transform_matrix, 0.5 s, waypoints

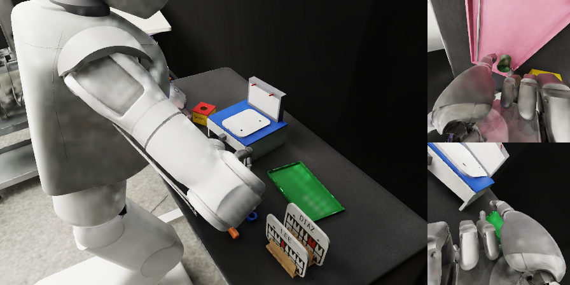R 390 -140 95, 83 55 -7, 6 4 100, 23, tips -49 -77 196, -46 -107 195, -30 -74 98, -9 -79 96, 11 -86 85. L 308 218 26, -6 -12 -99, 97 -25 -3, 43, tips -55 68 198, -52 121 199, -25 80 101, -5 81 94, 14 86 83. Camera -126 -782 819, 40 66 -63, 86 -52 0
right matrix: -0.554 0.056 0.831 0.390 0.832 0.041 0.553 -0.140 -0.003 0.998 -0.069 0.095; gripper: 0.023; thumb: -0.049 -0.077 0.196; index: -0.046 -0.107 0.195; middle: -0.030 -0.074 0.098; ring: -0.009 -0.079 0.096; little: 0.011 -0.086 0.085
left matrix: 0.240 0.969 -0.064 0.308 0.962 -0.246 -0.122 0.218 -0.134 -0.032 -0.990 0.026; gripper: 0.043; thumb: -0.055 0.068 0.198; index: -0.052 0.121 0.199; middle: -0.025 0.080 0.101; ring: -0.005 0.081 0.094; little: 0.014 0.086 0.083

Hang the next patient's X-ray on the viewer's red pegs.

right matrix: -0.554 0.056 0.831 0.390 0.833 0.041 0.552 -0.141 -0.003 0.998 -0.070 0.095; gripper: 0.026
left matrix: 0.219 0.975 -0.042 0.322 0.965 -0.223 -0.141 0.208 -0.147 -0.010 -0.989 0.068; gripper: 0.046
